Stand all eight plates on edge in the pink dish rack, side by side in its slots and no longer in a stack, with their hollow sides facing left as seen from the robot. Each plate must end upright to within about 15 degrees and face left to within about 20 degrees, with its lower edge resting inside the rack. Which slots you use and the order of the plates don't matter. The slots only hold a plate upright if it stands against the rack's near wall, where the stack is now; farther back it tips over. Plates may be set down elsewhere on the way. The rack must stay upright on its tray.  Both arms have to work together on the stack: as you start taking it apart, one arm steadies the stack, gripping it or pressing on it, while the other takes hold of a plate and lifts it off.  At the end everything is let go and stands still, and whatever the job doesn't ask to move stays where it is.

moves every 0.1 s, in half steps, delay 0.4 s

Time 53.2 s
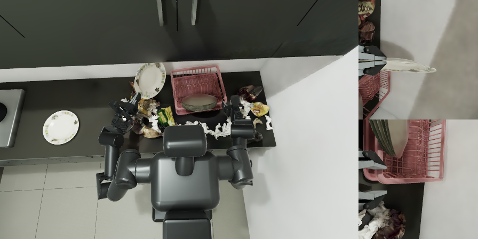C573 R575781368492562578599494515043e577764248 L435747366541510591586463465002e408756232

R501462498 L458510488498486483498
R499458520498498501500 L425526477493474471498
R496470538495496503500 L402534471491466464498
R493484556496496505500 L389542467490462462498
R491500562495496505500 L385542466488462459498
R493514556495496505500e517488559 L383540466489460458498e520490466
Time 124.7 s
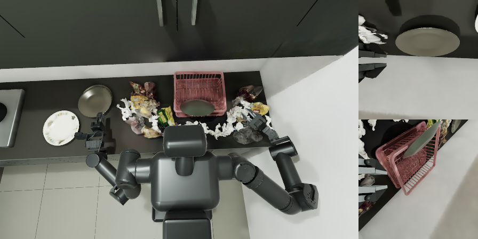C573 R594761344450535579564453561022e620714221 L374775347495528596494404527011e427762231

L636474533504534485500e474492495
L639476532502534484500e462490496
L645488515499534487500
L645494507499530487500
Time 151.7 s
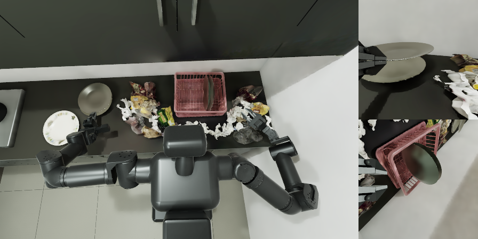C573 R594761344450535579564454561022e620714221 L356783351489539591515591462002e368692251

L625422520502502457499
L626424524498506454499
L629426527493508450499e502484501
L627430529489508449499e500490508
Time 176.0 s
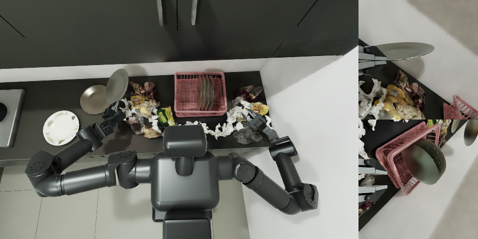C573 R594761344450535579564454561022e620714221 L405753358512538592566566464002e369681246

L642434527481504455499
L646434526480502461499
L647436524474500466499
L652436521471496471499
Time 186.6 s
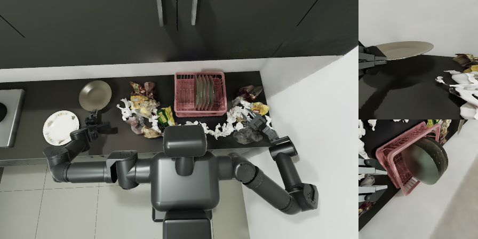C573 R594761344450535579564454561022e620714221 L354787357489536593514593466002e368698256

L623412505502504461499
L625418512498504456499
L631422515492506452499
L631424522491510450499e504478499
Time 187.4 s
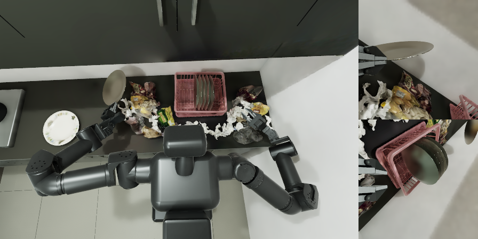C573 R594761344450535579564454561022e620714221 L402755357509537593563570466002e369681246

L640434526480506453499
L647434524476504458499
L647434522475500462499
L652434521474498468499
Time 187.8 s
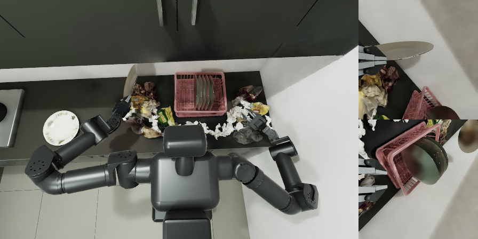C573 R594761344450535579564454561022e620714221 L426745362527543586582537456002e368685252

L650438521470498473499
L652438519467496476499
L652440519465494478499e607568670
L655446516462494479499e623544656
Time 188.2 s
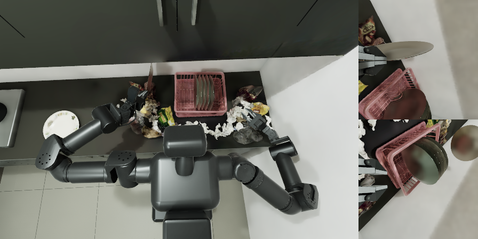C573 R594761344450535579564454561022e620714221 L454736365537554576589503455002e371698270

L655452511458494478499
L643478508461494483499
L631502507466494487499
L599544500476496489499
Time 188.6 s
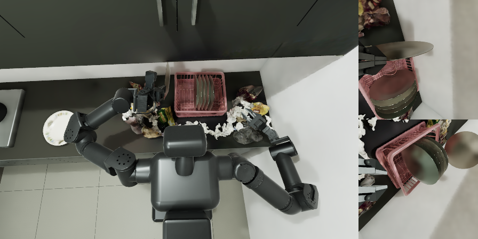C573 R594761344450535579564454561022e620714221 L482727368541567562591478464002e387712299

L571570499484498491499e539516517
L547580496487498496499e519514505
L536570497490498499499
L523536498494500498499
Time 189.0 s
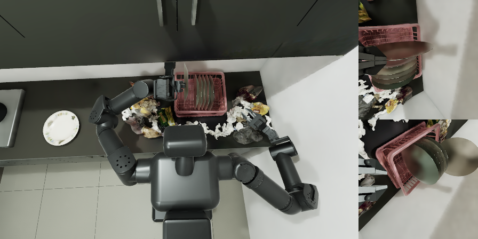C573 R594761344450535579564454561022e620714221 L506726370546575547589461476002e406715316

L509516496
hold
hold
hold
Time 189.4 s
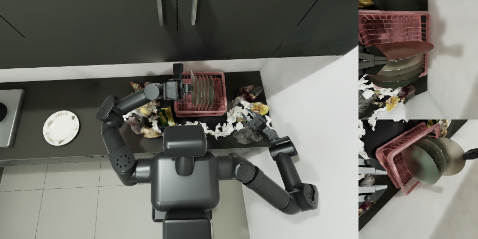C573 R594761344450535579564454561022e620714221 L514739369547578542588458480002e411718318

L505516497500500500499
L509532498501500504499
L509544496500500506499
L509544496500500506499
L507544498500500506499
L509542496500500506499
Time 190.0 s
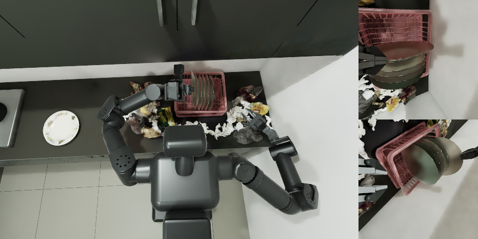C573 R594761344450535579564454561022e620714221 L514742370546578542589459480002e412719318

L507534498e505496504
L507530498499500504499e503494505
L502516501
L502504501
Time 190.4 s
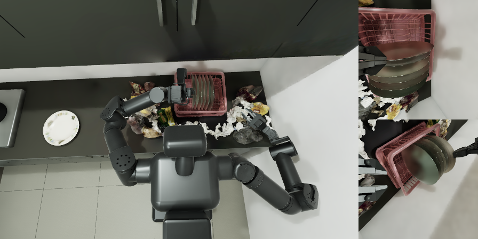C573 R594761344450535579564454561022e620714221 L516750370542580543591463480002e414721318

hold
hold
L500502500500500500514
L500502500500500500511
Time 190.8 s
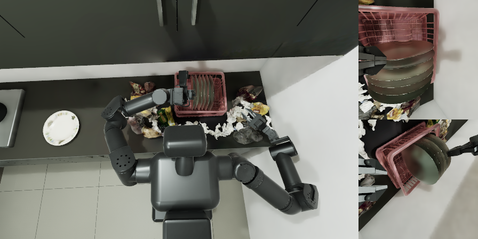C573 R594761344450535579564454561022e620714221 L517753369541581543591464480002e415721318

L500502500500500500508
hold
hold
hold
L484480489
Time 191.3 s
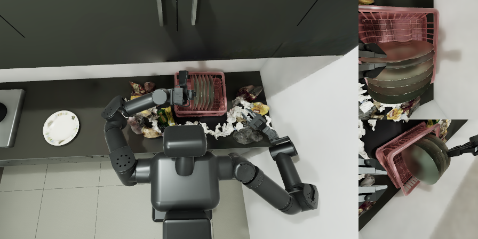C573 R594761344450535579564454561022e620714221 L517753369541581543591465480011e415721318

L470460479502500501500
L423458485519506505500
L384474491535510510500
L354488497542510514500
L348496494544512514500
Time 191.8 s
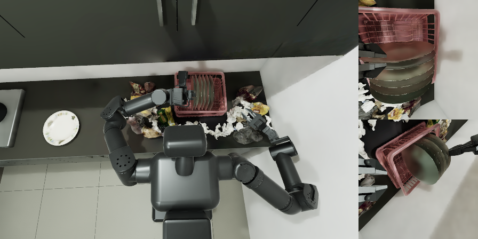C573 R594761344450535579564454561022e620714221 L514750367540581543591465480011e410720315

L344498494544512514500
L342502492541510516500
L343506490540508519500
L344512486538508521500
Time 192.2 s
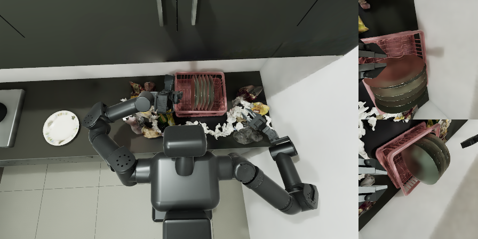C573 R594761344450535579564454561022e620714221 L489745367540568562591480463012e390714301

L344522480532504527500
L343532475528500535500
L350540473524496542500
L350546471519492545500
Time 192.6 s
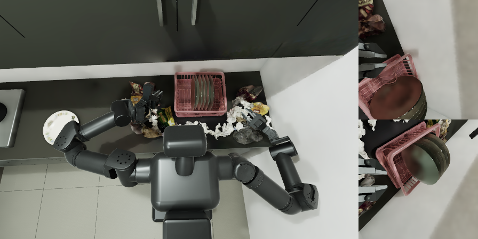C573 R594761344450535579564454561022e620714221 L460744367540549578588504452012e372703275

L357552469516488548500
L361554468513486551500e504452472
L370556466508484552500e503464488
L373560463506482554500
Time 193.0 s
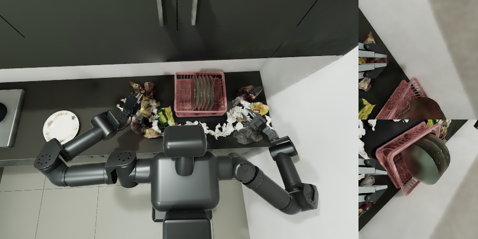C573 R594761344450535579564454561022e620714221 L430749363526541588582538458012e368690255

L372562454505480551500
L369560447503480549500
L370560437500478544500
L374560430498476539500
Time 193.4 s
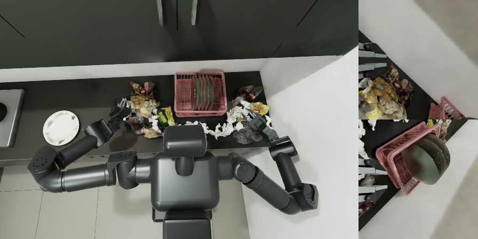C573 R594761344450535579564454561022e620714221 L403758358501536593565571472012e368683249

L381560420493476531500
L387558415491476525500
L391554408488476520500
L392552402485474517500
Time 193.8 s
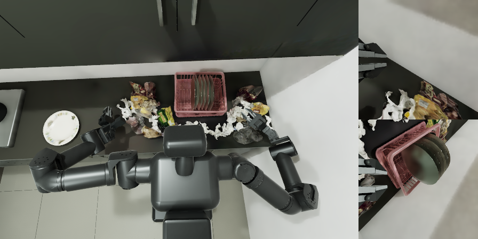C573 R594761344450535579564454561022e620714221 L377768347476530592543589483012e368683249

L393550400486474515500
L392548402488474513500
L395550400488474513500
L397550401486474515500
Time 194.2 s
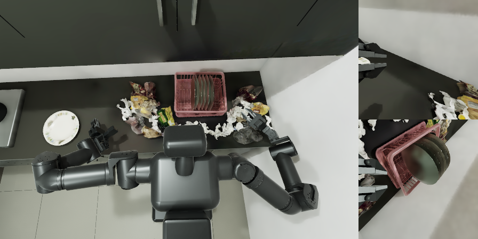C573 R594761344450535579564454561022e620714221 L355778330456531584532593483012e368684248

L400556412486476513500
L402560425489478511500
L430560468494486507500
L457556507
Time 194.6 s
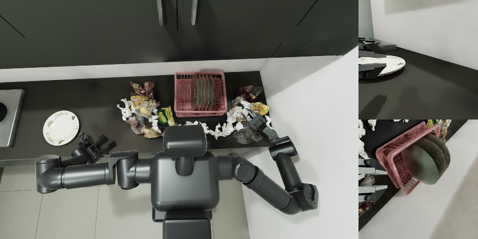C573 R594761344450535579564454561022e620714221 L333788310438532572526594480012e368688249

L483534516
L495510505
hold
hold
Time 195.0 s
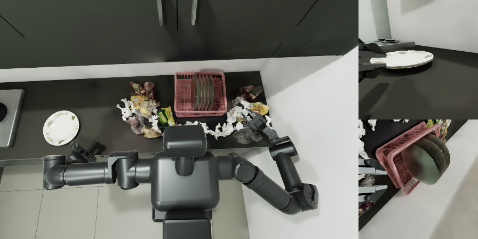C573 R594761344450535579564454561022e620714221 L318799303430532563524595478012e367696251

L486510513501500502500
L472518526503500503500
L471516529
L474510528
L479504523
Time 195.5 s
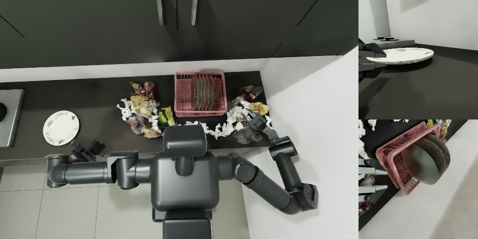C573 R594761344450535579564454561022e620714221 L316801304429532563523595478012e368700253

L484500520
L491498512502500501488
L496498507502500501488
L501500504502500501495
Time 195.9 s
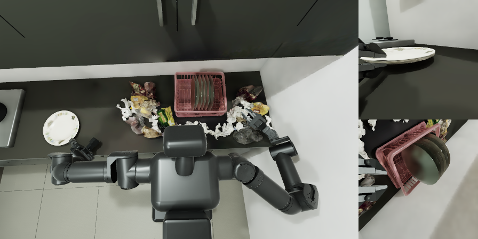C573 R594761344450535579564454561022e620714221 L311804309429531564523595479012e368705255

hold
hold
hold
hold
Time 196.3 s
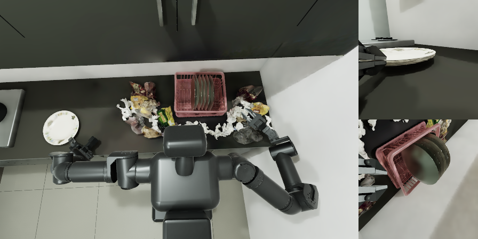C573 R594761344450535579564454561022e620714221 L310804310429530564523595480003e368705255

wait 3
L500472500
L500444500
L532420521503508497498
L565416543506514493498
L598428564509520488498
L613440573509524488498
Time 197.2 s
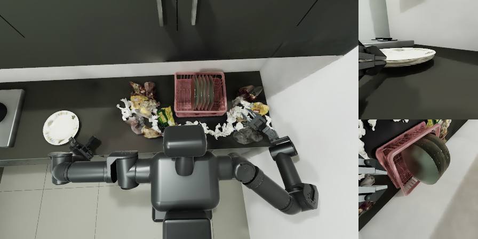C573 R594761344450535579564454561022e620714221 L310800310429530564523595480003e368701254

L621446575510526486498
L619446572512526487498
L617444572512524487498
L621446573510524486498
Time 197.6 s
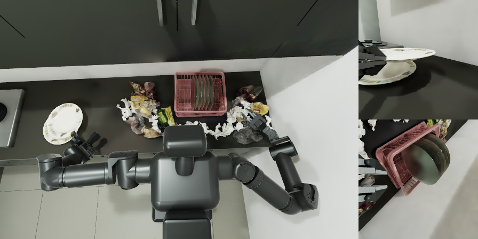C573 R594761344450535579564454561022e620714221 L328786321440531574526595481003e368689250

L623444573511526484498
L624444571511526482498
L623442565508524477498
L626440562506522472498
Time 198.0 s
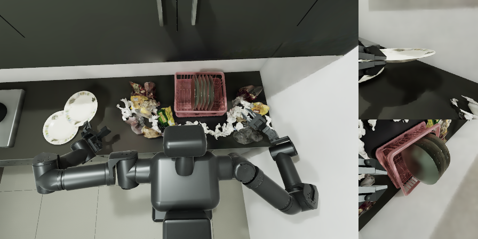C573 R594761344450535579564454561022e620714221 L352776335457531585533593483003e368683248

L628436556503522466498e503480503
L631434553500522461498e503482505
L629436544496520455498
L631436538492520452498
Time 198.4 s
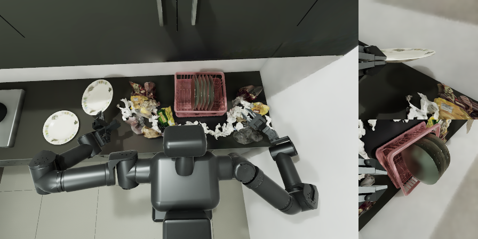C573 R594761344450535579564454561022e620714221 L377766348477532592544587480003e368681248

L629430536493518450498
L626430533493518448498
L631432530490516447498
L633432528487512449498
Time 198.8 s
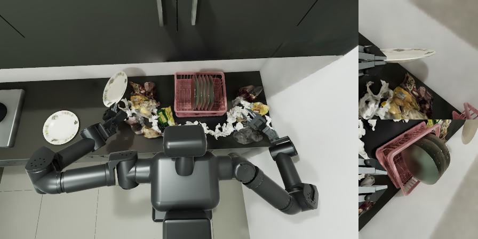C573 R594761344450535579564454561022e620714221 L403755356501540592567568469003e369679248

L642430527484506454498
L644430525478504459498
L651426525477500465498
L649426524474494468498
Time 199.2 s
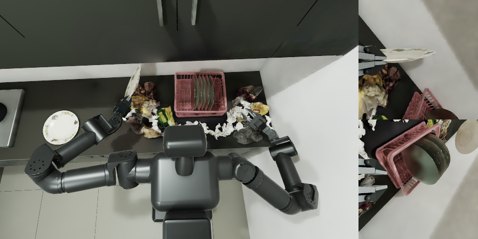C573 R594761344450535579564454561022e620714221 L427744362525545586584535458003e368685253

L651428523468492473498
L652430521465488478498
L656430520462486481498e628552683
L658438514457486482498e636514660
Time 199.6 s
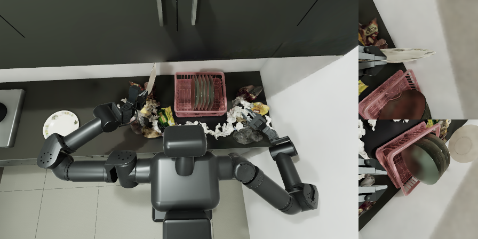C573 R594761344450535579564454561022e620714221 L454735365533556576591503459003e372700273

L648464512459486483498
L634490510464488486498
L603536501474492491498
L575566498483496495498e539500523
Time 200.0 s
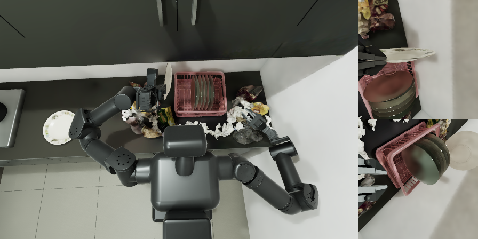C573 R594761344450535579564454561022e620714221 L482724368532573560594479475003e391712304

L549576497488496497498e514496510
L535564499492496500498
L521534500
L511514497
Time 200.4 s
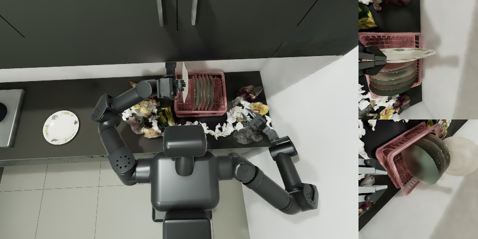C573 R594761344450535579564454561022e620714221 L503729370535581547594468487003e409714318

hold
hold
hold
hold
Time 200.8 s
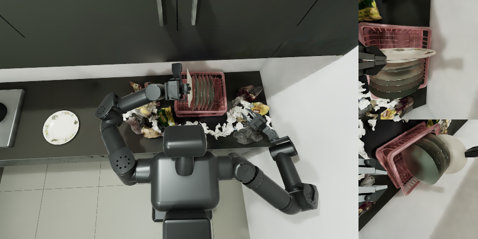C573 R594761344450535579564454561022e620714221 L507737370533583545594467490003e411714319

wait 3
L502516499499502502498
L506532500499502504498
L509542498498500506498
L509542498496500507498e504482507
L509540498496500507498e502474509
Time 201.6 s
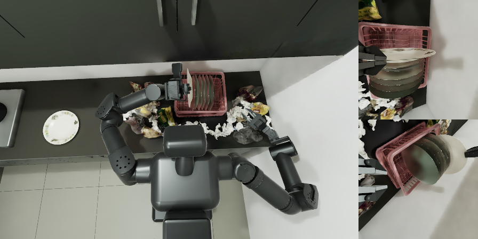C573 R594761344450535579564454561022e620714221 L508738370534583545594467489003e412714319

L501532504500500508498
L503526505
L506526502501500504498
L502516499e503488505
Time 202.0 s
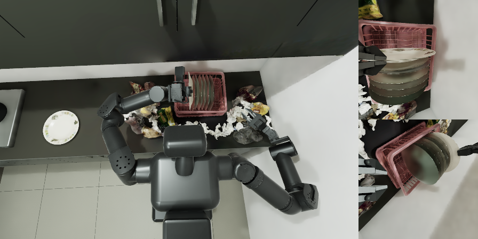C573 R594761344450535579564454561022e620714221 L510747369530585543595471490003e413715320

L501506498e499484504
hold
hold
hold
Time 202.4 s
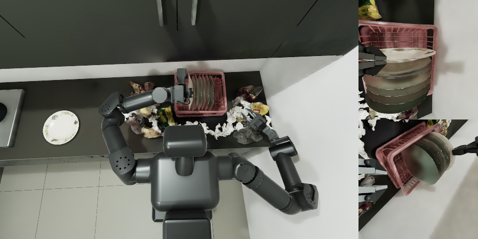C573 R594761344450535579564454561022e620714221 L511752369528586543596474490003e414713321

L498498499500500500514
L498500499500500500510
L500500500500500500507
hold
hold
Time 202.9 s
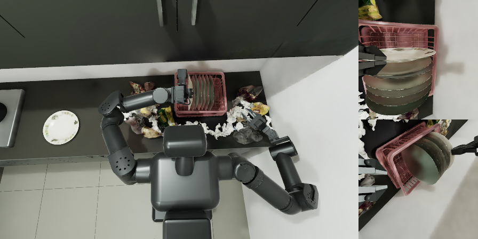C573 R594761344450535579564454561022e620714221 L511751369528586543596474490004e414712321

hold
L489478489
L479458480502502501500
L430460485522510504500
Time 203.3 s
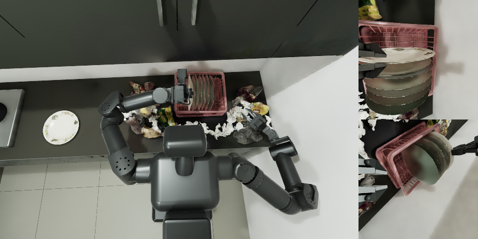C573 R594761344450535579564454561022e620714221 L511751370528586543596474490012e412711320

L386478491538516506500e383472435
L354496495545518510500e361476402
L348502495546520513500
L346508493544518512500
L342508492544518512500
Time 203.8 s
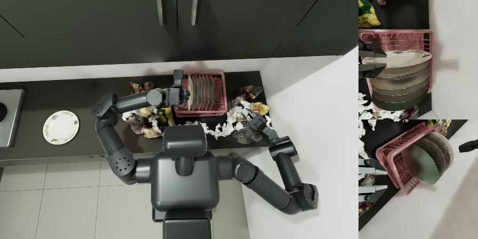C573 R594761344450535579564454561022e620714221 L499745367530579553595477480012e401708313

L342514488541516517500
L340524485537510523500
L346532480531506529500
L347540475526502534500
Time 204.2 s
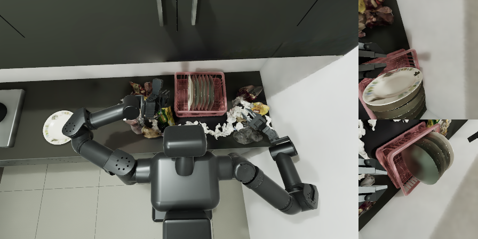C573 R594761344450535579564454561022e620714221 L471743367536558573591496459012e378703288

L352546472522498541500
L350554471518492547500
L359556470513488549500
L365558469511484551500e504466472
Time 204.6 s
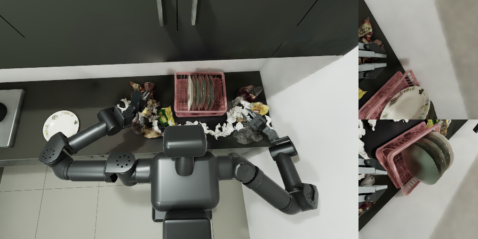C573 R594761344450535579564454561022e620714221 L441745365532543585585526455012e368695260

L371558464509482550500e504470487
L372564459507482552500
L371566450503480551500
L370566445502478546500
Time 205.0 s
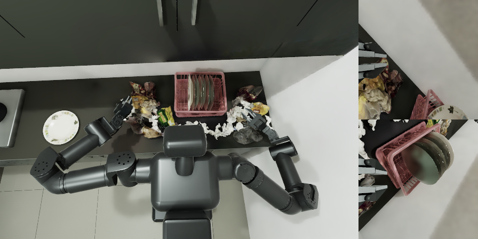C573 R594761344450535579564454561022e620714221 L413753361511538592573560467012e368689247

L372564438498476539500
L376566431494476536500
L384562424494478529500
L388564417489478524500
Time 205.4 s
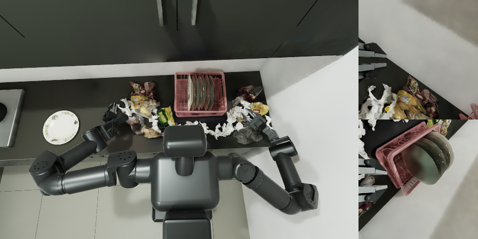C573 R594761344450535579564454561022e620714221 L387764353486531594550584480012e368686246

L390562412488476520500
L390560410488474515500
L393560408488474513500
L393558408488474513500
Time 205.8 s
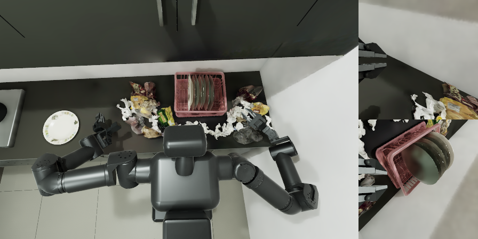C573 R594761344450535579564454561022e620714221 L363775339464529589535592484012e368687246

L395558407486476513500
L394556409488476515500
L396562419488478513500
L402568434489480511500
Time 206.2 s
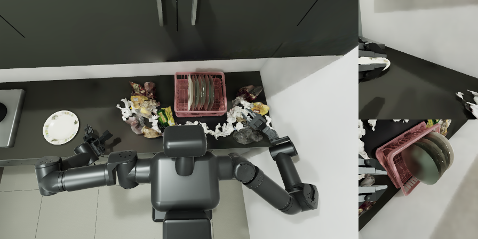C573 R594761344450535579564454561022e620714221 L341786321445530578529594484012e368690247

L429562472493488509500
L459558507
L484536514
L495514503
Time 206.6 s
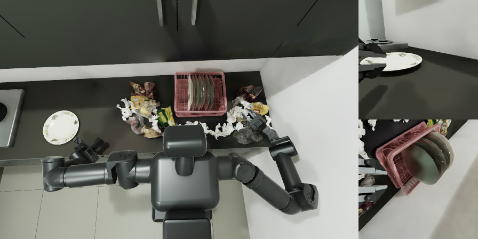C573 R594761344450535579564454561022e620714221 L320798305430530565524595481012e368697251

L497502495
L499502496
L499502496
hold
